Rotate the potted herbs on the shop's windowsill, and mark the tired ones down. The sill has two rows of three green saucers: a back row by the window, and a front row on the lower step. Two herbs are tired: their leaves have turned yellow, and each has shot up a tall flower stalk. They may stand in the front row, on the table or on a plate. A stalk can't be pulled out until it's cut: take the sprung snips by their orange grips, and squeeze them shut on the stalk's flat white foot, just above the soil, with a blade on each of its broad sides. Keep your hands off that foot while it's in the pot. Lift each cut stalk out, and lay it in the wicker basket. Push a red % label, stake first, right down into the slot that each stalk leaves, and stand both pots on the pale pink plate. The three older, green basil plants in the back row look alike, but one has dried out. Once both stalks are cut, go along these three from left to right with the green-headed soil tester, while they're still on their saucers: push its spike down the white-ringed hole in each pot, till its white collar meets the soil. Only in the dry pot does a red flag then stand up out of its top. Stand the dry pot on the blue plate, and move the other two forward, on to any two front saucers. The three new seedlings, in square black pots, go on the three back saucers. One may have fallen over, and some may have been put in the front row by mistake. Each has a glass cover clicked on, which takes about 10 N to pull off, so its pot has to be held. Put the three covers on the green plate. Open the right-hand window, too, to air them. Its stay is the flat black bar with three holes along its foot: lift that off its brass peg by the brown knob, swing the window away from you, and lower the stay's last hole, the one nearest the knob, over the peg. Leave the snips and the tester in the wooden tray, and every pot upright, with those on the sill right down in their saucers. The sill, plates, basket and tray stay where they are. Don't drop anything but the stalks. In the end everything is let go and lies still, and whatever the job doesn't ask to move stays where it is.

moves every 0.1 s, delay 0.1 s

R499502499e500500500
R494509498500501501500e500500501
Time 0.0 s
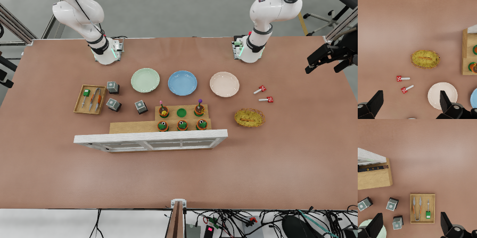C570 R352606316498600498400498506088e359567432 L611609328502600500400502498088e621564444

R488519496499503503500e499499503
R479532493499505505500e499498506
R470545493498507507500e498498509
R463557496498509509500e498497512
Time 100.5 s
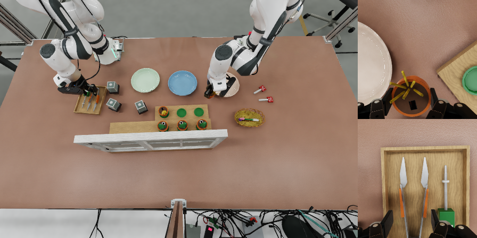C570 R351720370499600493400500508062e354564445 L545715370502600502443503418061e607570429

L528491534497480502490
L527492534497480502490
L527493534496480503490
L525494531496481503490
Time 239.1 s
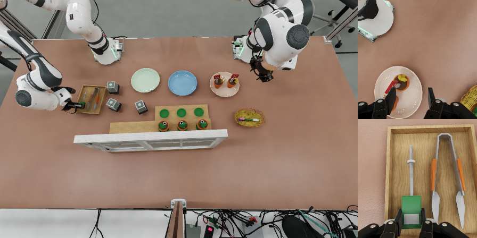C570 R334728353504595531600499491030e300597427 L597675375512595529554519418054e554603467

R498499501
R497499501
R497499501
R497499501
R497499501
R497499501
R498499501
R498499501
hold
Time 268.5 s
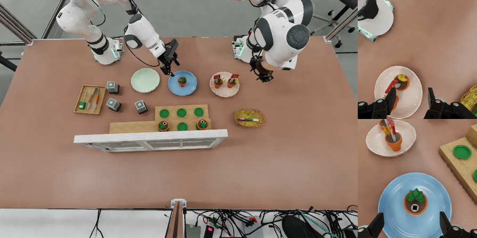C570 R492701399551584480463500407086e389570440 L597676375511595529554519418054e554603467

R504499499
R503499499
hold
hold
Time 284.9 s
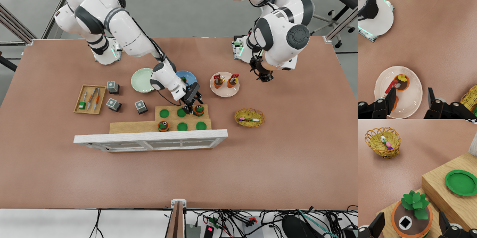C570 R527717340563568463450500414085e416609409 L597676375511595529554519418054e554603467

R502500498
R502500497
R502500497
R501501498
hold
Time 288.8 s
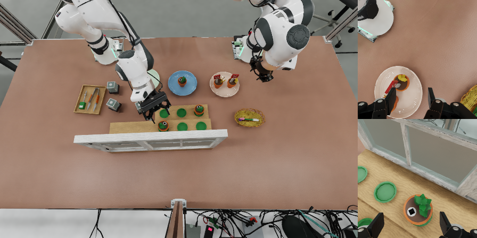C570 R472693316530582452416499445086e396579422 L597676375511595529554519418054e554603467

R485501507503504500500
R487500508503504500500
R489500509503503500500
R491499510502502500500
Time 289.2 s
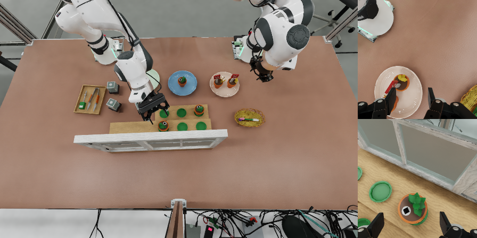C570 R470693315529583452415499447086e396579422 L597676375511595529554519418054e554603467

R493499511502502500500
R493498511
R494498511
R495498510
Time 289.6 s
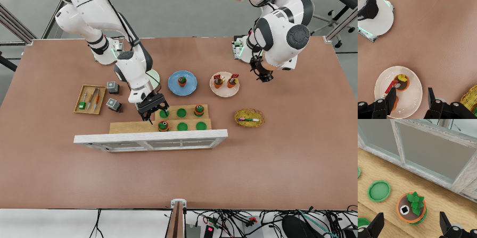C570 R469694315528583452415498448086e396579423 L597676375512595529554519418054e554603467

R496497508
R496496505
R497497503
hold
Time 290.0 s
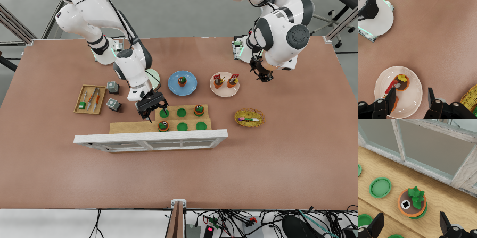C570 R468693318528584453414499448086e395578424 L597676375512595529554519418054e554603467

hold
R502502498
R502502498
R502502498
R502502498
R502502498
R502502498
R501502498
R501502497
R501502497
R501501497
R501501497
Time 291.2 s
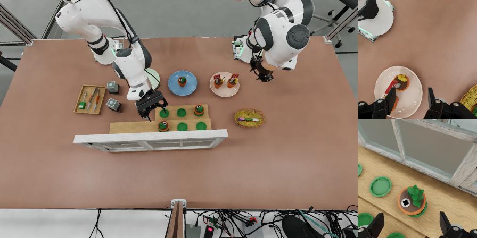C570 R468693318528584453414500449086e394578425 L597676375512595529554519418054e554603467

R502500497
R502499497
R502499497
R502499497
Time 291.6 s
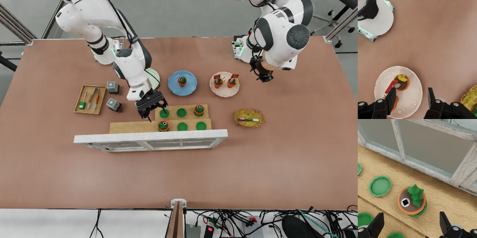C570 R468693318528584453414500449086e395578424 L597676375512595529554519418054e554603467

R501499498
hold
hold
hold
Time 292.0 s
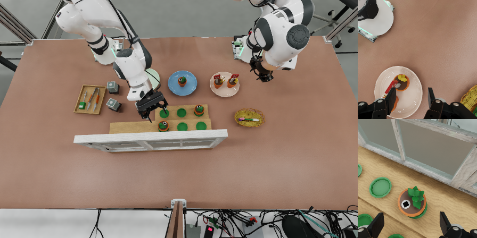C570 R468693318528584453414499449086e395578424 L597676375512595529554519418054e554603467

hold
R504510494
R507518490
R510524487
R512525486
R512522486
R510517488
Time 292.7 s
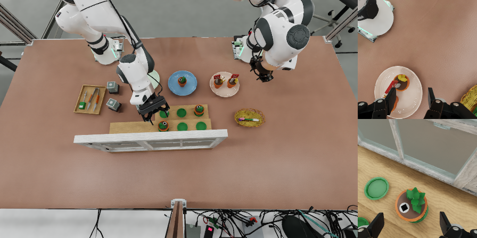C570 R470699315527584453414499449086e398582421 L597676375512595529554519418054e554603467

R508509492
R506506494
R505504495
R505504495
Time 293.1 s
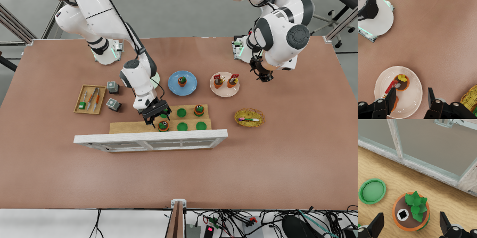C570 R472704313527584453414499449086e401585418 L597676375512595529554519418054e554603467

R505506495
R505507494
R505506495
R504504496
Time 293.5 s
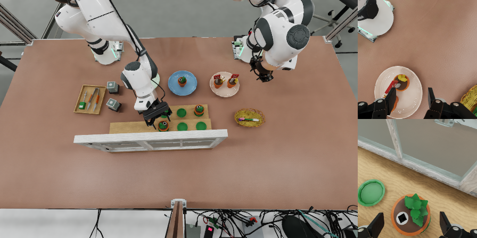C570 R473705311527584453414499450086e402587417 L597676375512595529554519418054e554603467

R503501498
R503500499
R502499500
R502498500
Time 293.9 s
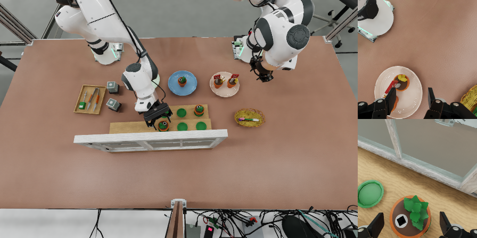C570 R473706311527584453414499450086e403588416 L597676375512595529554519418054e554603467

hold
hold
hold
R500500500500500500460
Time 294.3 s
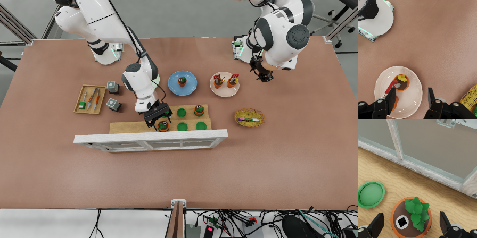C570 R473706310528584453414499449086e402588415 L597675375512595529554519418054e554603467

R500500501500500500460
R500500501500500500462
R500500501500500500479
R500500501500500500486
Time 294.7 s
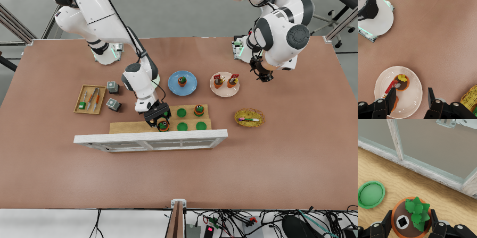C570 R474706310528584453414499448060e402588415 L597675375512595529554519418054e554603467

R500500501500500500486
R500500501500500500486
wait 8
R500491500
R500482501
R499475505500499500490
R499468510500498500490
R497469520501497500490
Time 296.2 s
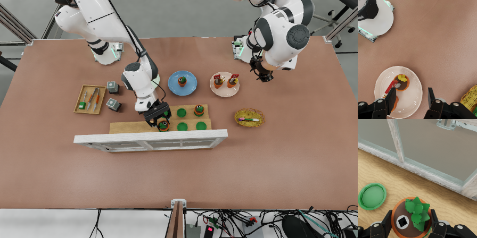C570 R474703310529583452415500448060e402587416 L597675375512595529554519418054e554603467

R494474529502496501490
R491483542502494502490
R489490551502493502490
R489500556502492502490
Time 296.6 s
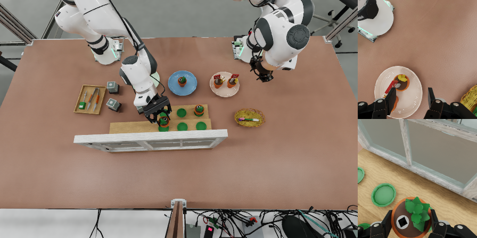C570 R475698315531583453417500445060e398583419 L597675375512595529554519418054e554603467

R489506556501492501490
R489515551501492501490
R489519543500492501490
R491515530500494501490
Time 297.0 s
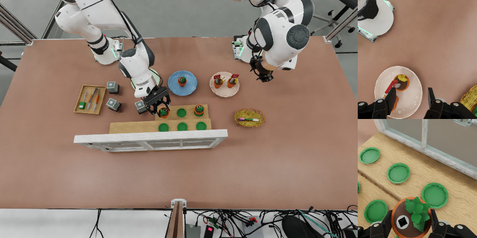C570 R474702330534584457421500439060e396579423 L597675375512595529554519418054e554603467

R492515520500495500490
R493514512500495500490
R494515507499495500490
R495516505499495501490
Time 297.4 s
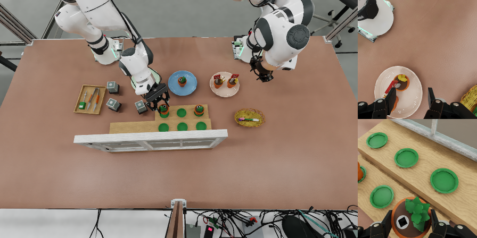C570 R473707337536584459423501436060e396579423 L597675375512595529554519418054e554603467

R497513503499496501490
R499512503500497500490
R499510502
R499509501
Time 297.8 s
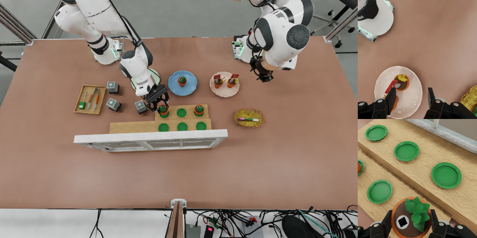C570 R472711338536584459425500434060e397581420 L597675375512595529554519418054e554603467

R499509500
R499509500499497500490
R500509501499497500490
R500506500
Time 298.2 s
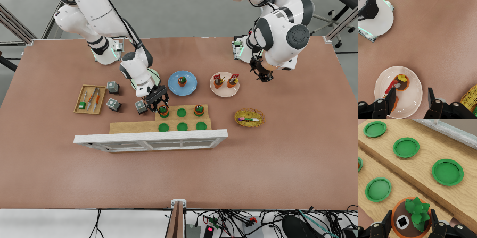C570 R472714338536584459425501434060e398582419 L597675375512595529554519418054e554603467

R500504500
hold
hold
hold
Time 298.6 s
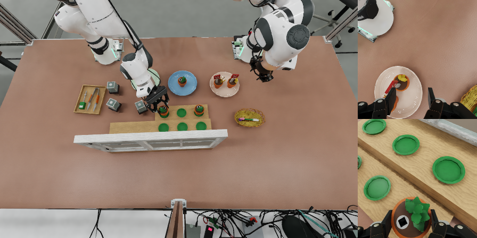C570 R472715338536584459425500434060e399583418 L597675375512595529554519418054e554603467

hold
hold
hold
R502500501
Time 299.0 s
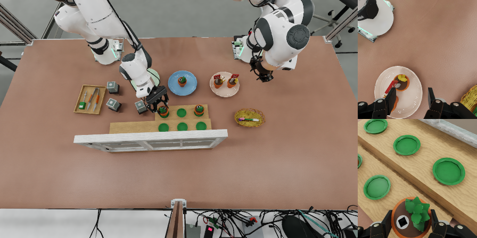C570 R471715338537583459427499432060e398583418 L597675375512595529554519418054e554603467

R503500501
R502500501
hold
hold
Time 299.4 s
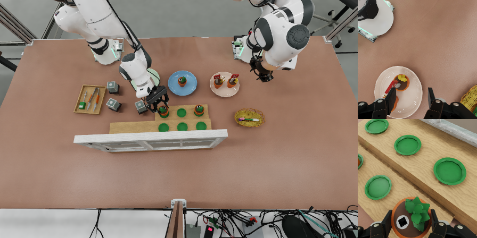C570 R472715338537583460427500432060e398583417 L597675375512595529554519418054e554603467

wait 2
R500502499
R500504499
R500507499
R501509499
R501508499
